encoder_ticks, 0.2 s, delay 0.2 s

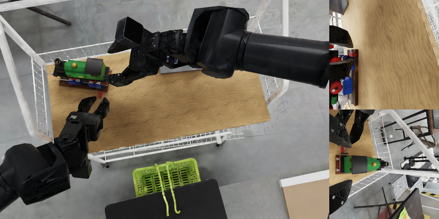R joints -95 -37 107 -94 -81 22 12, 539 49 207, 28 73 -63, 93 -36 0, 68. L joints -54 54 -78 -117 -90 -22 -46, 487 104 89, 66 -26 -71, 37 93 0, 27. Camera 205 -27 979, 23 -6 -97, -24 -97 0
964,1629,3265,982,1122,2302,2180,68,1436,2668,1160,719,1024,1795,1522,27

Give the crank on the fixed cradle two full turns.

964,1629,3265,982,1122,2302,2180,68,1408,2746,1191,597,1100,1771,1465,28
